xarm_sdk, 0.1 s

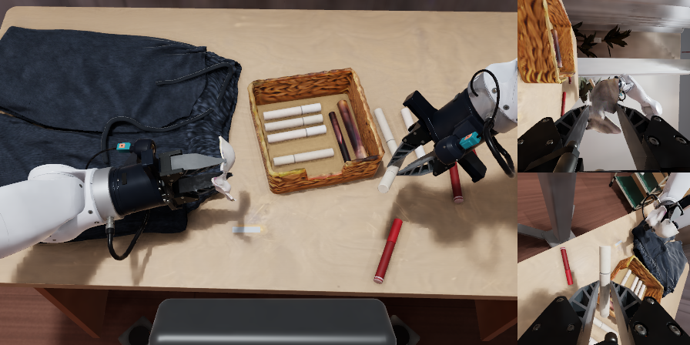R 399 -182 159, -7 59 -81, 59 68 44, 14. L 392 63 154, 14 -98 13, -1 13 99, 38. Camera 8 3 851, 48 1 -88, 0 -100 -1
right.set_servo_cartesian([398.6, -182.1, 159.0, 151.2, -23.1, 151.3])
right.set_gripper_position(143)
left.set_servo_cartesian([392.4, 63.5, 154.3, 82.5, 0.3, 7.9])
left.set_gripper_position(396)

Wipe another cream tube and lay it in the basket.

right.set_servo_cartesian([397.9, -149.8, 169.2, 149.0, -28.3, 149.3])
right.set_gripper_position(0)
left.set_servo_cartesian([392.4, 63.4, 154.5, 82.5, 0.4, 8.0])
left.set_gripper_position(0)
